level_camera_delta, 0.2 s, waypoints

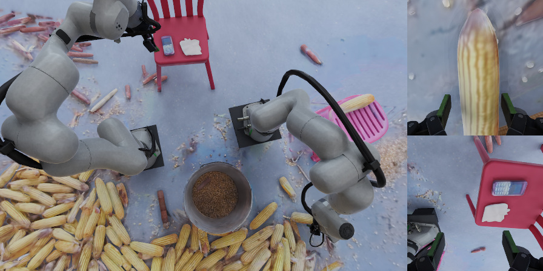R -204 879 590, 25 97 6, -23 0 97, 84. L 591 1364 -185, -1 100 2, -15 2 -99, 77. Camera 1388, 0 98 21, 100 0 0

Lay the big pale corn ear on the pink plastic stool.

R500500500500500500499 L500504496498499500500
